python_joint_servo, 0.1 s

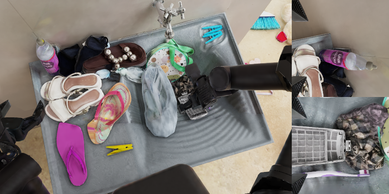R joints 87 -131 -43 -96 -139 27 -32, 336 -271 -95, -5 2 -100, 5 -100 -2, 103. L joints -2 10 16 -136 -29 73 -61, 481 322 149, 78 -24 -58, -29 -96 1, 103. Camera 152 -2 1010, 26 -7 -96, -28 -96 0
right.servo_j([1.520, -2.291, -0.753, -1.680, -2.420, 0.474, -0.562])
right.gripper.move(0.103)
left.servo_j([-0.041, 0.181, 0.285, -2.378, -0.500, 1.267, -1.064])
left.gripper.move(0.103)

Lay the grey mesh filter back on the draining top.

right.servo_j([1.524, -2.292, -0.752, -1.679, -2.415, 0.470, -0.558])
right.gripper.move(0.063)
